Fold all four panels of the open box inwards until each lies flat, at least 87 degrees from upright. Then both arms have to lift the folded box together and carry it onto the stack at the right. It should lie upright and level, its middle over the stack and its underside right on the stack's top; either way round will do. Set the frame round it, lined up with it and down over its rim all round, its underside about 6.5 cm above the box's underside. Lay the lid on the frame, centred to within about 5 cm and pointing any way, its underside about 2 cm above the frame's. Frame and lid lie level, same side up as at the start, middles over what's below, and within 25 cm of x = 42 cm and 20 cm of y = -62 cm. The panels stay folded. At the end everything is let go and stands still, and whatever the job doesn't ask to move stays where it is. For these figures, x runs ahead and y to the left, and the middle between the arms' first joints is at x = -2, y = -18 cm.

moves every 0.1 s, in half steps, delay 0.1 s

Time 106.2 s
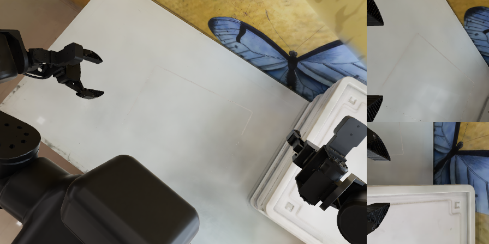C579 R579698271531584544582500443078e590629167 L432742331561579506511499401104e358623289

R439466490517498490526
R453480492511498495514
R479488498505498497507
R489496498
R498496501
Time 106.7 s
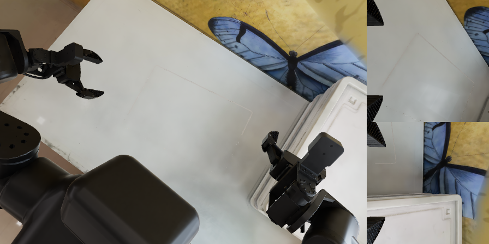C579 R570694269535578551583500444105e589629163 L432742331561579506511499401104e358623289

R500494503
R498494504
R499494506
R500496503
hold
hold
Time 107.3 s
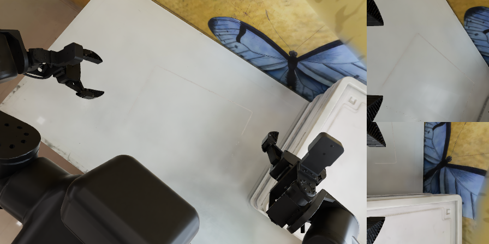C579 R570693269535578552583500444105e589629163 L432742331561579506511499401104e358623289

hold
hold
hold
hold
hold
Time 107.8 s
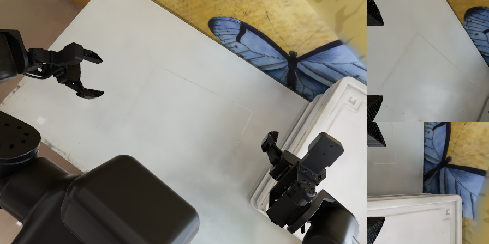C579 R570693269535578552583500444105e589629163 L432742331561579506511499401104e358623289

hold
hold
hold
hold
hold
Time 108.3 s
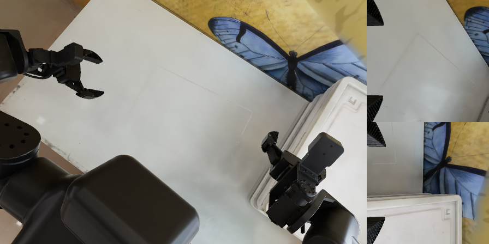C579 R570693269535578552583500444105e589629163 L432742331561579506511499401104e358623289

done
